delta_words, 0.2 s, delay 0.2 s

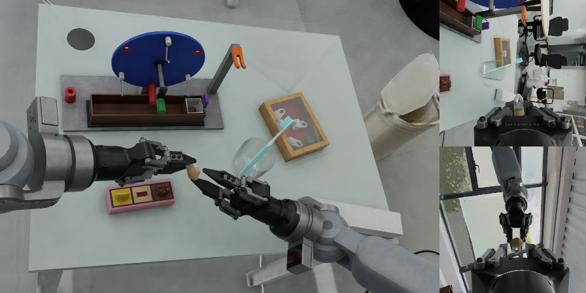R 181 657 274, -93 -33 18, 35 -93 11, 31. L 153 648 293, 88 37 28, 35 -93 11, 18. Camera 880, 28 86 44, 95 -31 0

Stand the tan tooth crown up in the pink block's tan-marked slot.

R left 10 up 4 away 2 tipaway 0 open 1 L tipaway 0 close 15
